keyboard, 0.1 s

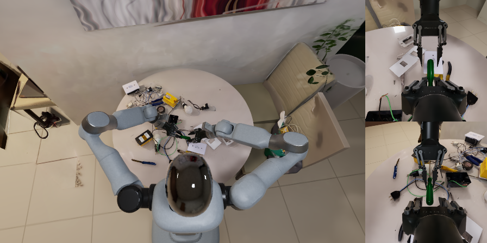R 35 1240 529, -65 74 16, 25 1 97, 45. L -9 1245 539, 65 74 -17, -25 0 -97, 19. Camera 1378, 0 89 46, 100 0 0

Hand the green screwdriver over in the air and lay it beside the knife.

R> d11 r5 w2 k1 e1 l1 L> a19 x19
